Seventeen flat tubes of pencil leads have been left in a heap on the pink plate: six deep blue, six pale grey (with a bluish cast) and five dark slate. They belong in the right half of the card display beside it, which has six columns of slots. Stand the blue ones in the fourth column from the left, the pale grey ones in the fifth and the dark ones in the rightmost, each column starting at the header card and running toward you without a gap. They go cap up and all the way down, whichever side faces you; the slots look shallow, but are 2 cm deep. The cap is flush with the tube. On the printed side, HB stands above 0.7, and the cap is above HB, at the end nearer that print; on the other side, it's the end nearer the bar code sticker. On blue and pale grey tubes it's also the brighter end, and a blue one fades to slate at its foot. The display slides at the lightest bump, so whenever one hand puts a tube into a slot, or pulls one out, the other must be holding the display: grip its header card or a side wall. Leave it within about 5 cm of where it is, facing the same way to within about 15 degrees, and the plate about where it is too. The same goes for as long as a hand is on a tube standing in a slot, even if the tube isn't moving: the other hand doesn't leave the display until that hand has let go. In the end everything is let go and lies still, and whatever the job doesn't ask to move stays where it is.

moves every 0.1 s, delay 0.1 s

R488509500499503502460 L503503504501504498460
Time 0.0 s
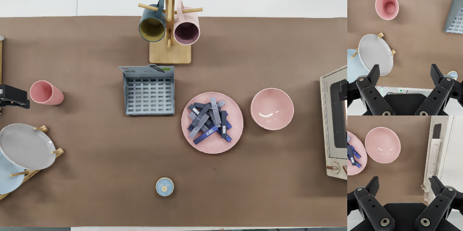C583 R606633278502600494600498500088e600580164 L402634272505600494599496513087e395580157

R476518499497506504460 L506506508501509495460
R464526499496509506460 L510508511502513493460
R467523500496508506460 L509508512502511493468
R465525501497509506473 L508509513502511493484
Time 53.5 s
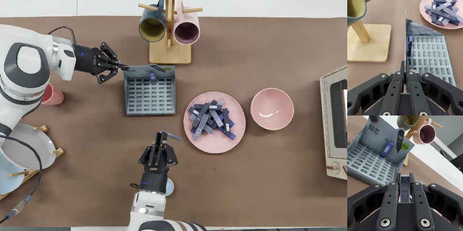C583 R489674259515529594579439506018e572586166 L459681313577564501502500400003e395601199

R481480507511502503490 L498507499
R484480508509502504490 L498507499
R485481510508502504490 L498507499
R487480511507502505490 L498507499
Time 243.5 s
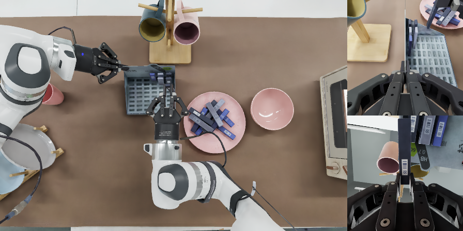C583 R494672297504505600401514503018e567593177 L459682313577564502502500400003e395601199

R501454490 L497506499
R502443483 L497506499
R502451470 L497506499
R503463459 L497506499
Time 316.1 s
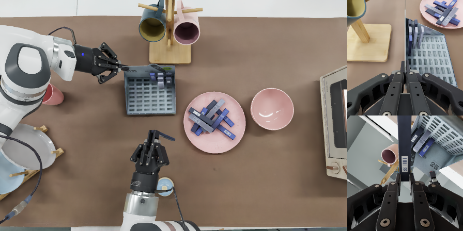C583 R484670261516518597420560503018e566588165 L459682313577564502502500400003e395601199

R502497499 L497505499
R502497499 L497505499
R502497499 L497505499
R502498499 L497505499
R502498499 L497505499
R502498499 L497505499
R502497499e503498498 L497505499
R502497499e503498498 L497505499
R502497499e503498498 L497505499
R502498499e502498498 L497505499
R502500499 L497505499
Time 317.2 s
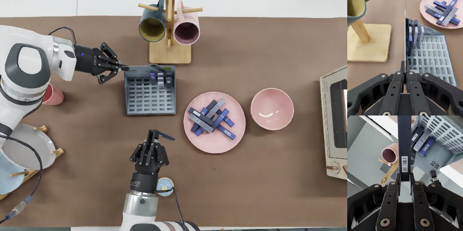C583 R483669261516517597420560503018e566588165 L459682313577564502502500400003e395601199

R502501499 L497505499
R502502499 L497505499
R502501499 L497505499
L497505499
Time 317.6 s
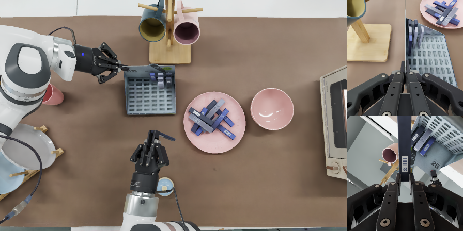C583 R484669261516517597420560503018e567588165 L459682313577564502502500400003e395601199

L497505499
L497505499
L497505499
L497505499
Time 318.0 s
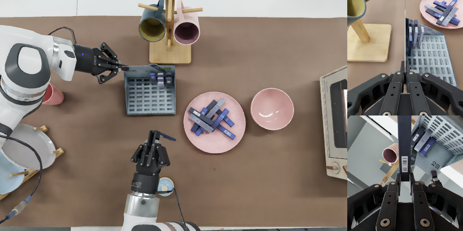C583 R484669260516517597420560503018e567588165 L459682313577564502502500400003e395601199

L497505499
L497505499
L497505499
L497505499
R500505502493501505490 L497505499
R501508503486502509490 L497505499
R501508504481503512490 L497505499
R501505506480503513490 L497505499
R500505507479504513490 L497505499
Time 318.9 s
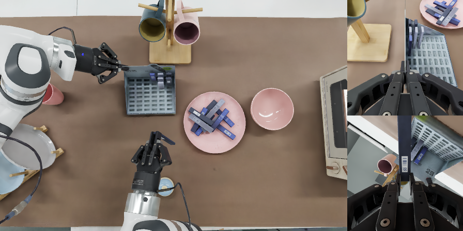C583 R485673260516533593415553496018e570586164 L459682313577564502502500400003e395601199

R499507506479504512490 L497505499
R499510506479505512490 L497505499
R498511507479505511490 L497505499
R498513507479506511490 L497505499
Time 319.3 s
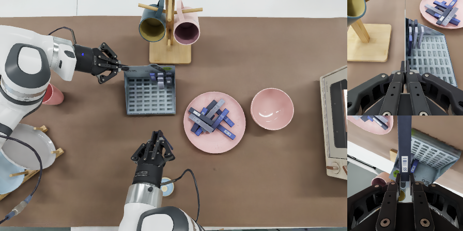C583 R486675260514556582409539489018e574584163 L459682313577564502502500400003e395601199

R498513508479506511490 L497505499
R499514508479507510490 L497505499
R499515508479507509490 L497505499
R499517508478508509490 L497505499
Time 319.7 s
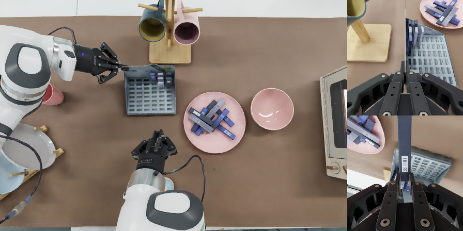C583 R487679260511575565404525488018e576584164 L459682313577564502502500400003e395601199

R498519507478508509490 L497505499
R496522508477508508490 L497505499
R494526508477508507490 L497505499
R493530508476508507490 L497505499
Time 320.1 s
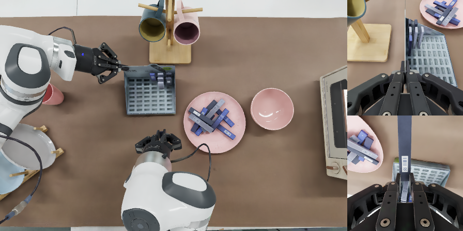C583 R489681260507588546401512492018e578584167 L459682313577564502502500400003e395601199

R493533508475509506490 L497505499
R494536508474509505490 L497505499
R493537507473509504490 L497505499
R493540506475508503490 L497505499
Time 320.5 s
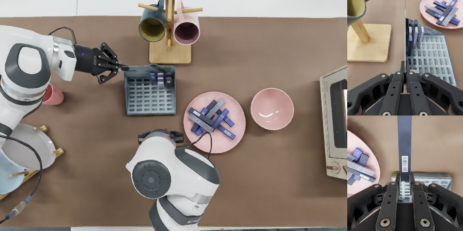C583 R489687261502597524400503500018e577587174 L459682313577564502502500400003e395601199

R492543505477507503490 L497505499
R492544504483505501490 L497505499
R492543503488503500490 L497505499
R493533501492501499490 L497505499
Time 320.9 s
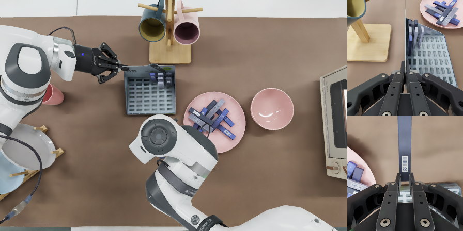C583 R489697263500600507400499506018e576592182 L459682313577564502502500400003e395601199

R493529499494501499490 L497505499
R493525500495501500490 L497505499
R494522501496501500490 L497505499
R494523502497501500490 L497505499
